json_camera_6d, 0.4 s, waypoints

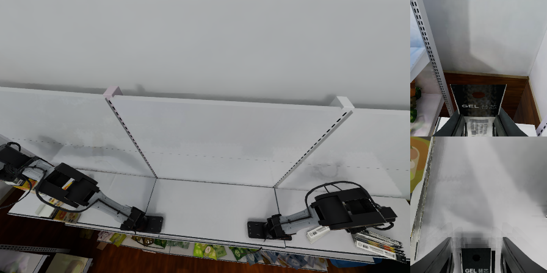R 665 414 759, 26 52 81, 33 74 -58, 41. L -878 142 661, -96 17 24, 2 -78 63, 24. Camera 882, 0 -62 -78
{"right": {"position": [0.665, 0.414, 0.759], "rotation": [0.909, -0.416, -0.023, 0.326, 0.744, -0.583], "gripper": 0.041}, "left": {"position": [-0.878, 0.142, 0.661], "rotation": [-0.289, -0.603, -0.743, 0.019, -0.780, 0.626], "gripper": 0.024}}

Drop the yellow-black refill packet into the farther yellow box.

{"right": {"position": [0.665, 0.414, 0.759], "rotation": [0.909, -0.416, -0.023, 0.326, 0.744, -0.584], "gripper": 0.041}, "left": {"position": [-0.880, 0.159, 0.681], "rotation": [-0.296, -0.604, -0.740, 0.029, -0.780, 0.625], "gripper": 0.017}}
